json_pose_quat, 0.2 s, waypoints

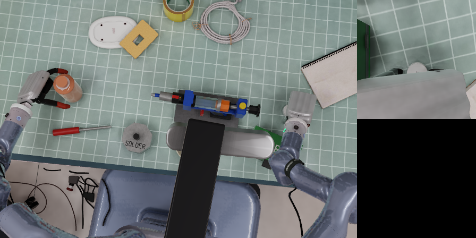R 461 -304 14, 5 18 -98, 98 -21 1, 52, tips -13 58 149, -28 123 146, -27 76 81, -46 82 80, -64 89 75. L 430 392 75, 22 -89 -41, 97 24 0, 93, tips 13 35 146, 26 146 144, 26 80 79, 43 82 74, 61 89 69. Camera 141 7 1386, 18 2 -98, 13 -99 0
{"right": {"position": [0.461, -0.304, 0.014], "rotation": [0.053, -0.774, -0.626, -0.077], "gripper": 0.052, "thumb": [-0.013, 0.058, 0.149], "index": [-0.028, 0.123, 0.146], "middle": [-0.027, 0.076, 0.081], "ring": [-0.046, 0.082, 0.080], "little": [-0.064, 0.089, 0.075]}, "left": {"position": [0.430, 0.392, 0.075], "rotation": [0.427, 0.516, 0.661, -0.337], "gripper": 0.093, "thumb": [0.013, 0.035, 0.146], "index": [0.026, 0.146, 0.144], "middle": [0.026, 0.080, 0.079], "ring": [0.043, 0.082, 0.074], "little": [0.061, 0.089, 0.069]}}

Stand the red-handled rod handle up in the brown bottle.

{"right": {"position": [0.459, -0.309, 0.044], "rotation": [0.053, -0.773, -0.627, -0.077], "gripper": 0.058, "little": [-0.063, 0.089, 0.075]}, "left": {"position": [0.419, 0.420, 0.087], "rotation": [0.437, 0.497, 0.677, -0.323], "gripper": 0.098, "thumb": [0.014, 0.036, 0.146]}}
